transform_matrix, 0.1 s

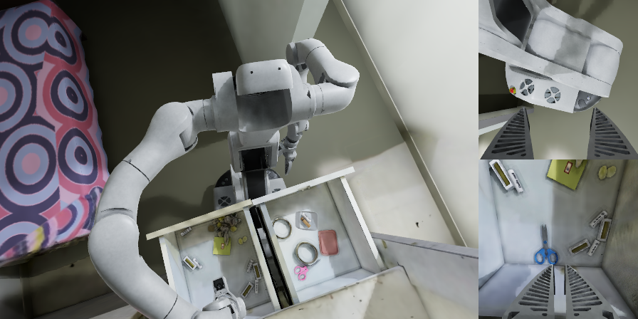R 346 -173 124, 26 3 -97, -21 98 -2, 19. L -214 184 -268, 37 -15 -92, -90 -31 -31, 119. Base. Camera 20 -102 1055, -23 3 -97, 14 99 0
right matrix: -0.944 -0.206 0.259 0.346 -0.204 0.978 0.032 -0.173 -0.260 -0.023 -0.965 0.124; gripper: 0.019
left matrix: 0.235 -0.898 0.371 -0.214 -0.941 -0.306 -0.146 0.184 0.245 -0.315 -0.917 -0.268; gripper: 0.119
base: 0.000 0.000 0.000

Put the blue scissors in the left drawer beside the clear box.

right matrix: -0.945 -0.193 0.263 0.353 -0.191 0.981 0.035 -0.183 -0.265 -0.017 -0.964 0.118
left matrix: 0.233 -0.899 0.370 -0.214 -0.941 -0.305 -0.147 0.184 0.245 -0.314 -0.917 -0.268
